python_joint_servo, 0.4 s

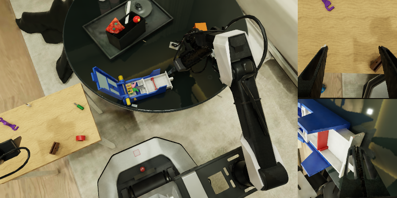R joints -7 160 -119 51 47 -18, 468 -269 29, 6 73 -68, 19 -68 -71, 0. L joints 4 109 -46 -9 -2 1, 388 356 152, 58 3 -82, 5 -100 0, 68. Camera 157 -33 742, 31 -13 -94, -39 -92 0
right.servo_j([-0.123, 2.791, -2.077, 0.886, 0.817, -0.306])
right.gripper.move(0.000)
left.servo_j([0.063, 1.898, -0.804, -0.154, -0.027, 0.014])
left.gripper.move(0.068)

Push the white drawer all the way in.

right.servo_j([-0.095, 2.784, -2.064, 0.862, 0.813, -0.281])
left.servo_j([0.060, 1.892, -0.807, -0.150, -0.023, 0.008])
left.gripper.move(0.067)
